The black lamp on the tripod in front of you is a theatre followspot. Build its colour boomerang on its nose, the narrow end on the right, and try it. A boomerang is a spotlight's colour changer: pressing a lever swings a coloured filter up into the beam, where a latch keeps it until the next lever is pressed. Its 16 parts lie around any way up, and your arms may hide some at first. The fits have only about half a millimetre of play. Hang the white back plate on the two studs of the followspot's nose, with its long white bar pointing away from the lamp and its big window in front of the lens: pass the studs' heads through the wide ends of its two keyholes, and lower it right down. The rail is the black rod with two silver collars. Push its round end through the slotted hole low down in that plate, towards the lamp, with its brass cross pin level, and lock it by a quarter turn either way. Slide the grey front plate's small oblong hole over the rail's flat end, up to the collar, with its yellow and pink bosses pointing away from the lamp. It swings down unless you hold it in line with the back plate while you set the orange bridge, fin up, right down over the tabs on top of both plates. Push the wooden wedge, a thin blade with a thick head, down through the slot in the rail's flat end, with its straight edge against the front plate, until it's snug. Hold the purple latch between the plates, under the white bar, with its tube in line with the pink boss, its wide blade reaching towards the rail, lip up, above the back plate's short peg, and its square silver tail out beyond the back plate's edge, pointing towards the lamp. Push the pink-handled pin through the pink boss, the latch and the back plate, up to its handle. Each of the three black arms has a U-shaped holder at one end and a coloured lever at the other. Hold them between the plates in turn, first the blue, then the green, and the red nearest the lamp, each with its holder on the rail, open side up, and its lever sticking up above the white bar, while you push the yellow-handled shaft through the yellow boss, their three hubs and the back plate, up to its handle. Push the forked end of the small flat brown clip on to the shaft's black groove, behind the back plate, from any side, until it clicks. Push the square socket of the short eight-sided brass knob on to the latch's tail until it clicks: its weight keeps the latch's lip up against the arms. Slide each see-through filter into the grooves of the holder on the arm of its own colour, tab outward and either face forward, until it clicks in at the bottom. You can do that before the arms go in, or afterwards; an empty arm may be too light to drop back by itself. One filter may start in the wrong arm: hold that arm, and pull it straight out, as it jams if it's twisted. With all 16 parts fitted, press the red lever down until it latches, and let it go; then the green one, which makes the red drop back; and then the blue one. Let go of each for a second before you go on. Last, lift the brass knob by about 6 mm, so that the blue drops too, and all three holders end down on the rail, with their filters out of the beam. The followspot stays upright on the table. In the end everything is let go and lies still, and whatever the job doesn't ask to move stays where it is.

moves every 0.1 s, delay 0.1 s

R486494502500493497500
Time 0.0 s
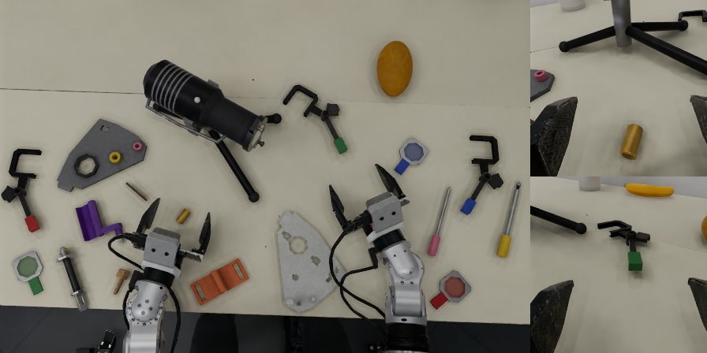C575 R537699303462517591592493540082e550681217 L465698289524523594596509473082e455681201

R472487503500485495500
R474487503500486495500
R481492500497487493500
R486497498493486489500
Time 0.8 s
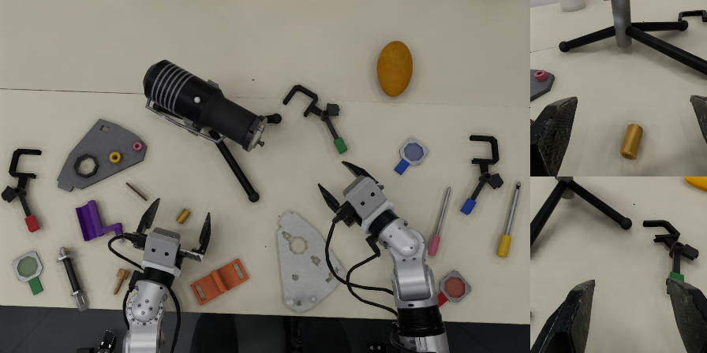C575 R526696302442537572572484567044e557677224 L465698289524523594596509473082e455681201

R493499486490485485492
R493498485491485485500
R492498482492484485500
R492498481493484484500
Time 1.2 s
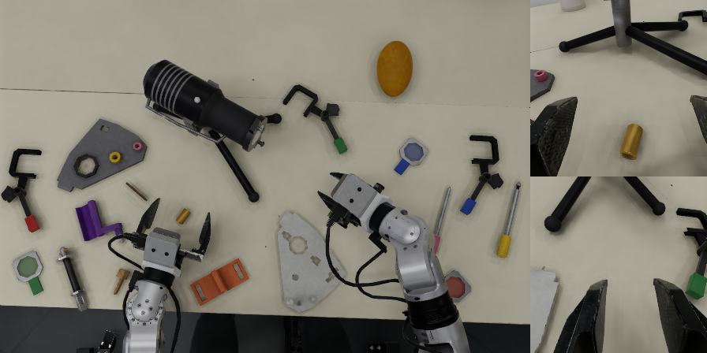C575 R524695298438556555555481581031e562673229 L465698289524523594596509473082e455681201

R492498479494484484500
R492499479494484485500
R493499477495483485500
R494500477496483485500
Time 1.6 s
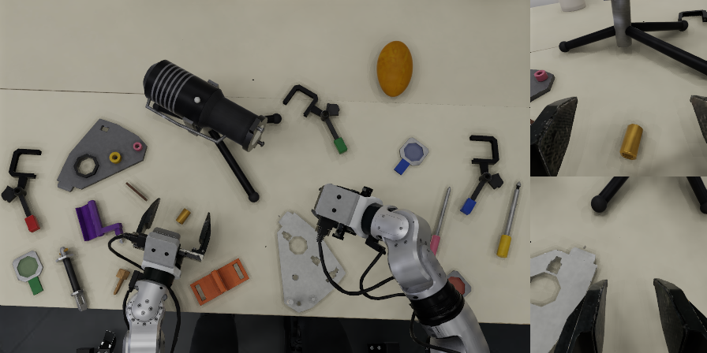C575 R520695290439571536533481593031e565668233 L465698289524523594596509473082e455681201

R495501475496483485500
R496502475496483486500
R498502474497482486500
R499502474497482486500
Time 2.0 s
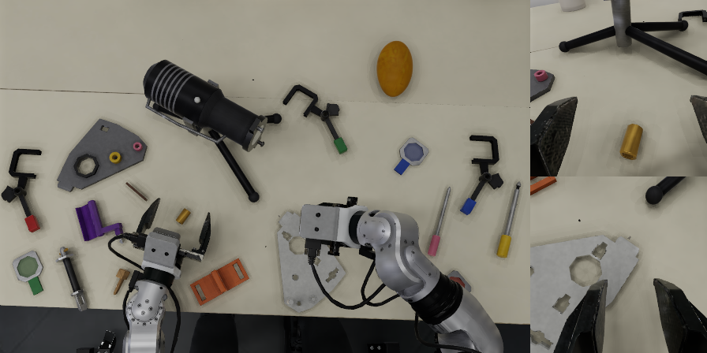C575 R517696281446582518508483598031e567663237 L465698289524523594596509473082e455681201

R499503474498481487500
R499504474498481487500
R501505473499481488500
R501504473499481488500
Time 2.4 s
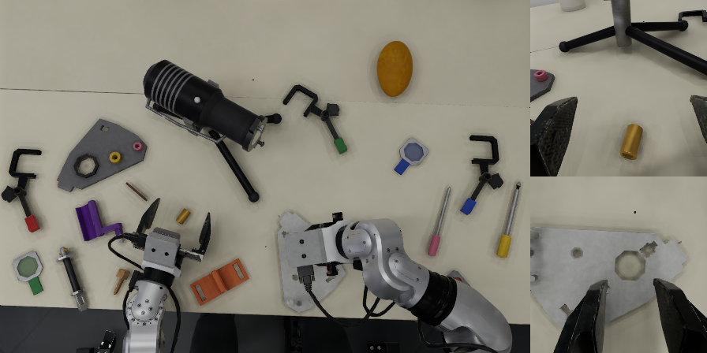C575 R515698270457590502482489598031e567659240 L465698289524523594596509473082e455681201

R502505474499482490500
R501504478499483491500
R501503484500487493500e499490508
R500502488501490495500e498490508
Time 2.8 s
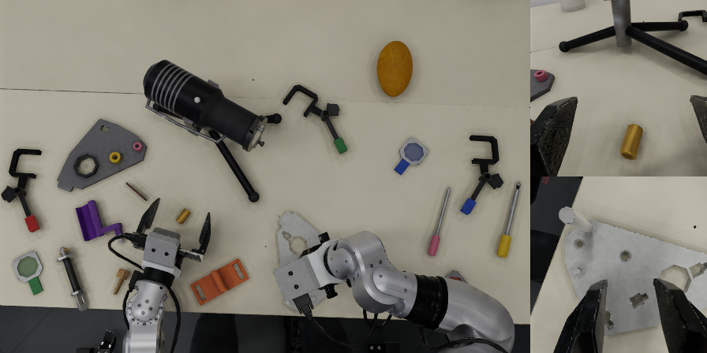C575 R515699261467594491461495592031e567657243 L465698289524523594596509473082e455681201

R500502488500492496500
R500503489499494497500
R500501493500495497500
R499501495500496498500
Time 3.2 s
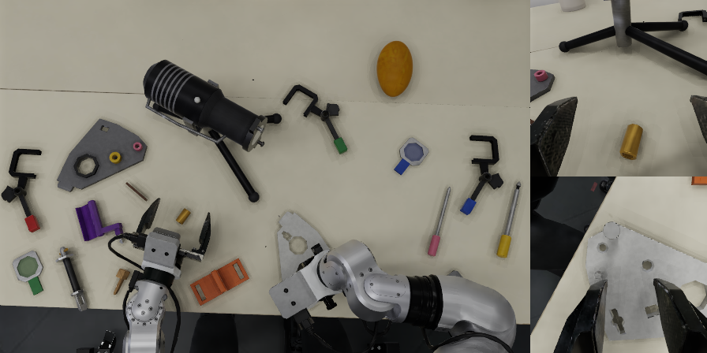C575 R515701256475596487449499586031e566655245 L465698289524523594596509473082e455681201

R499500497501496498500
R499500497502496498500
R499499498502497499500e498493506
Re499493505
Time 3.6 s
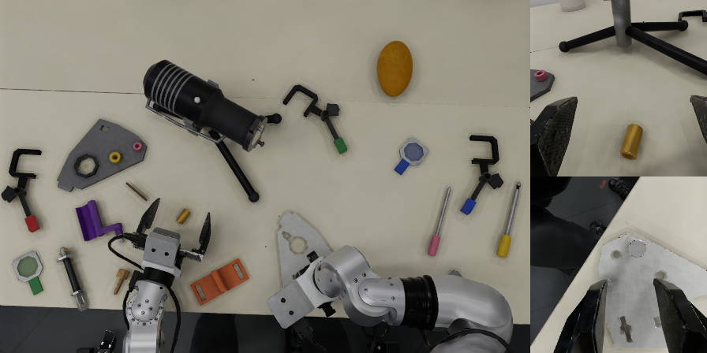C575 R515701253478596485444500583031e566655246 L465698289524523594596509473082e455681201

hold
hold
R500498504
R500498504
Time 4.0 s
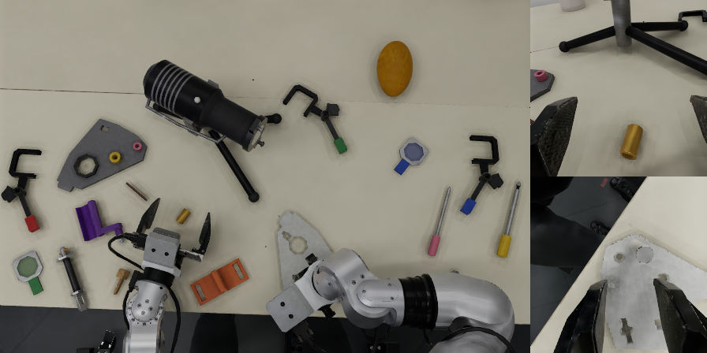C575 R515702252479596484443501582031e565653247 L465698289524523594596509473082e455681201

R500498504
R499499504
R499499503
hold
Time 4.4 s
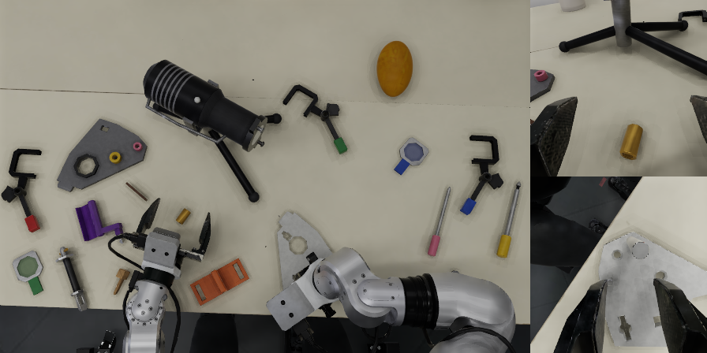C575 R515701253478597485443500582031e565653247 L465698289524523594596509473082e455681201

hold
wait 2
R495501496
R491502493
R490502491500500499500
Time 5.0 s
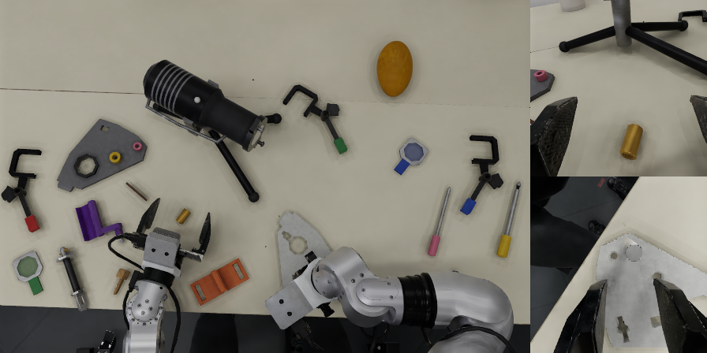C575 R514701253478596485444500583031e565654248 L465698289524523594596509473082e455681201

R492503493
R495502496
R496502496
R496502495
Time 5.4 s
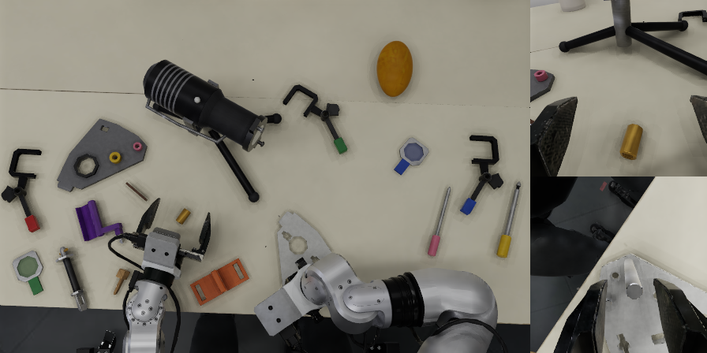C575 R510702250479596484444501583031e561655250 L465698289524523594596509473082e455681201

R494502495
R494502495
R496501497
R499501498
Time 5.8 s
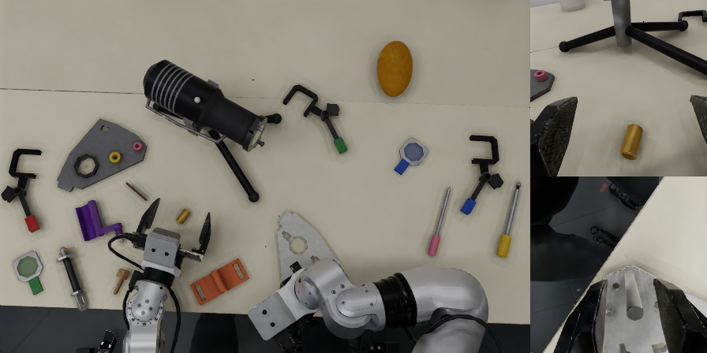C575 R508702249479596484444501583031e559657251 L465698289524523594596509473082e455681201

R500501500500500500470
R500500500500500500470
R500500500500500500483
R500500499500500500493
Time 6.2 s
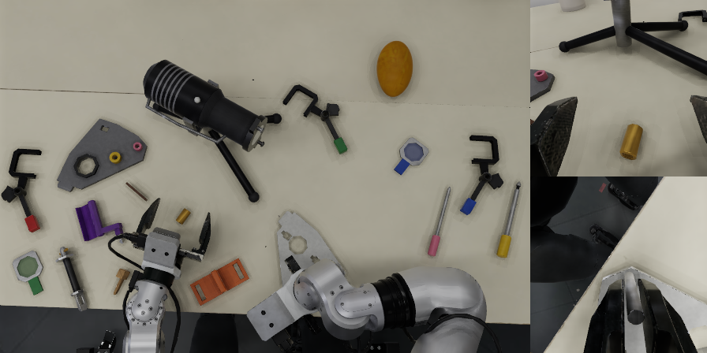C575 R508702249479597485445501583008e558657251 L465698289524523594596509473082e455681201

R500501499500500500493
R500501499500500500493
hold
hold
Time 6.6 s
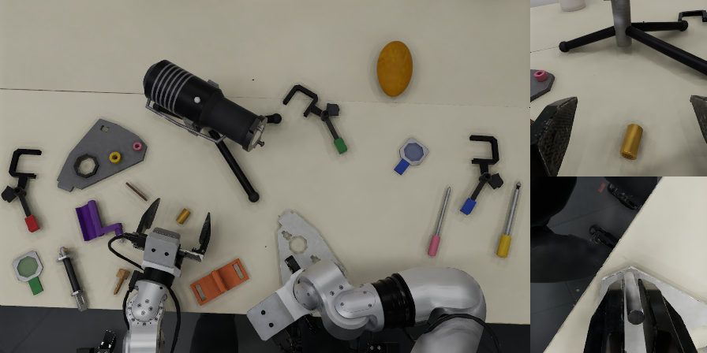C575 R508702249479597485445500583008e558657251 L465698289524523594596509473082e455681201

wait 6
R500491500
R500481500
R499476514506501505493
R498476529512502510493
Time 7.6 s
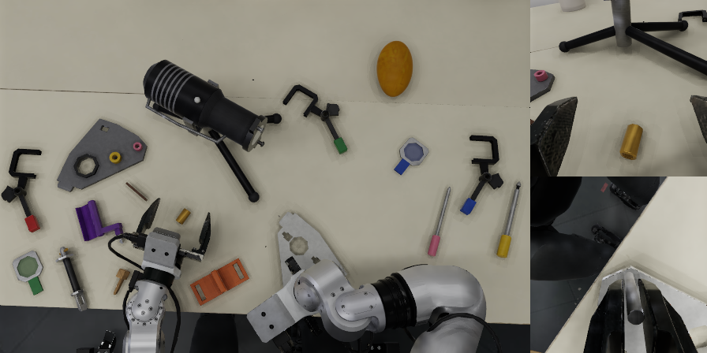C575 R508699249479597485444500583008e559656251 L465698289524523594596509473082e455681201

R500481539517501513493
R499483541519499515493
R499486541520497516493
R498487542520497516493
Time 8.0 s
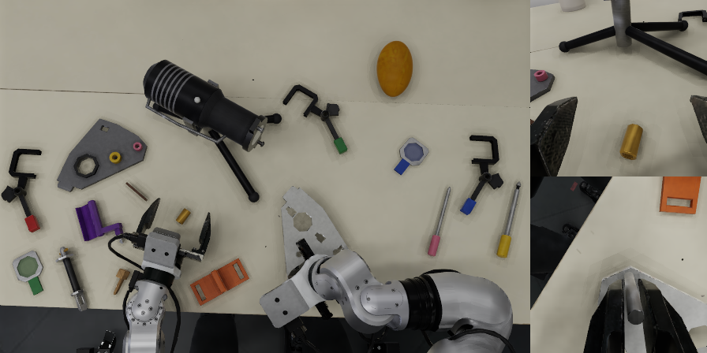C575 R510695259467594500447481582008e566653247 L465698289524523594596509473082e455681201

R496488539520495517493
R496489537520495517493
R496489533519495518493
R495489530518495518493
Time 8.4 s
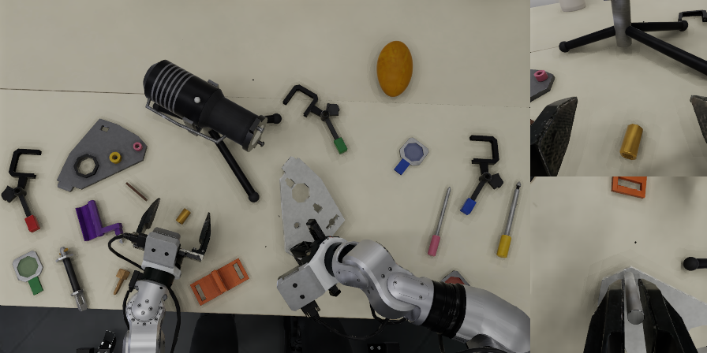C575 R510694269450585516449456574008e572653239 L465698289524523594596509473082e455681201

R495489527517495519493
R496489525516495519493
R497489522515496520493
R497489519514496520493
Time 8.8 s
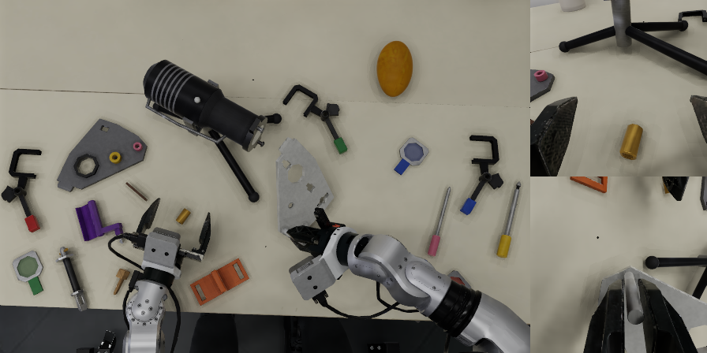C575 R508692276432569526457434562008e574654235 L465698289524523594596509473082e455681201

R497490516513497521493
R497489514512497521493
R498490512511497522493
R498490511510498522493
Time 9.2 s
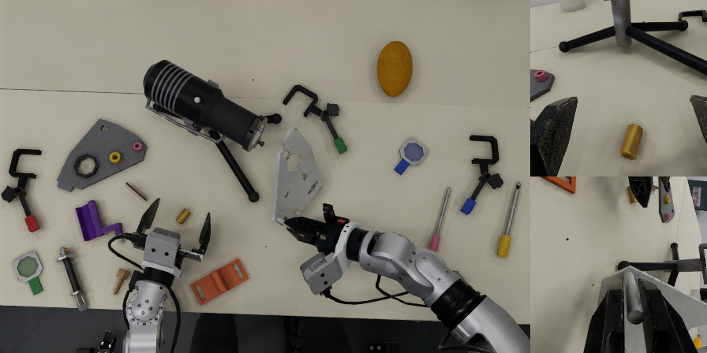C575 R507691280417547531472418550008e573658233 L465698289524523594596509473082e455681201

R497491509510498522493
R496491509510498522493
R493490510511497521493
R490490511511497520493
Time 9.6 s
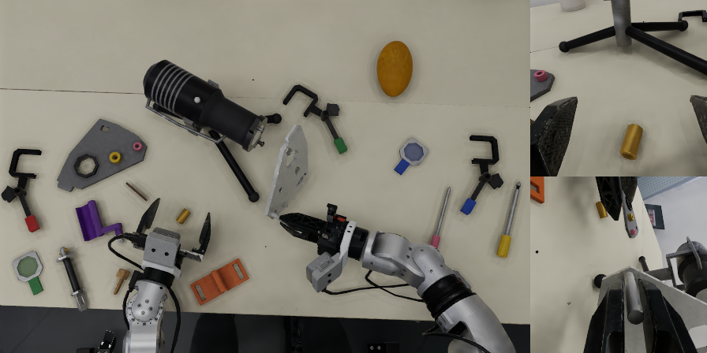C575 R504690282408521532493408540008e569663234 L465698289524523594596509473082e455681201

R494490510508499513493
R496492509506499508493
R497490511506500506493
R493489511506499506493
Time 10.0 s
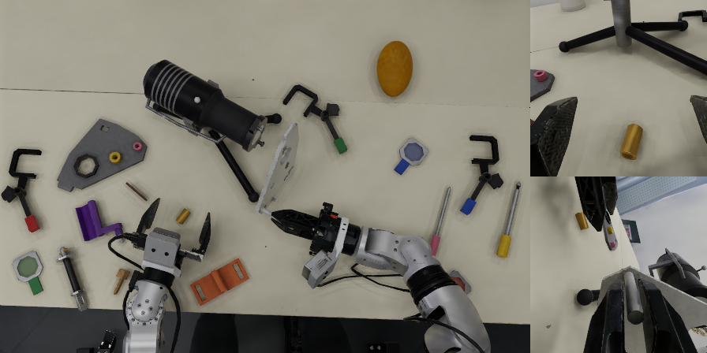C575 R501689283405505530505405532008e563667238 L465698289524523594596509473082e455681201

R494490510505500506493
R495490509505500505493
R495491508505500505493
R495490508505500505493
